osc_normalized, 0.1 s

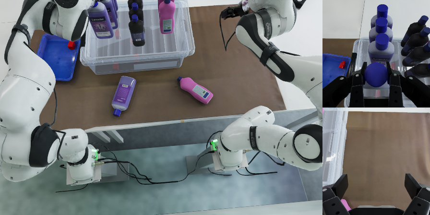R 479 -405 377, 50 4 -87, 3 -100 -2, 88. L 569 209 446, 72 3 -69, 3 -100 -1, 38. Camera -195 -29 1110, 35 -2 -94, -9 -100 -1

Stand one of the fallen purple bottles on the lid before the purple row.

[0.000, 0.000, 0.000, 0.000, 0.000, 0.000, -1.00, 0.012, -0.001, -0.019, 0.000, 0.000, 0.000, 1.00]
